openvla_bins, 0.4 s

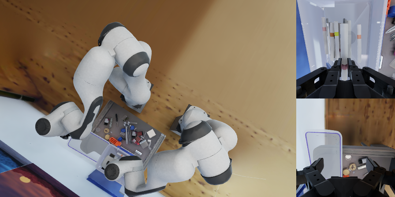R -420 165 1021, 0 16 99, 50 -86 14, 85. L -161 421 1078, -1 30 95, 51 -82 26, 12. Camera 1259, 0 -16 -99

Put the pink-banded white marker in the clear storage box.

128 128 128 128 128 128 255 126 135 154 129 128 125 1
